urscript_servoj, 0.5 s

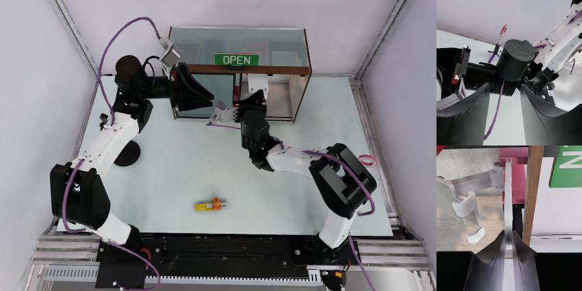R joints 40 102 56 46 40 -89, 445 -102 246, 100 1 0, 0 -2 100, 6. L joints -15 90 75 27 76 -33, 316 51 375, -1 -100 5, -93 3 36, 33. Camera -169 6 955, 51 2 -86, 2 -100 -2
servoj([0.7028, 1.7865, 0.9758, 0.8047, 0.6963, -1.5459]) # right
rq_move(236) # right
servoj([-0.2543, 1.5693, 1.3134, 0.4625, 1.3311, -0.5745]) # left
rq_move(158) # left

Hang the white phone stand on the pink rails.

servoj([0.6708, 1.8291, 1.0260, 0.7916, 0.6658, -1.5491]) # right
rq_move(255) # right
rq_move(155) # left
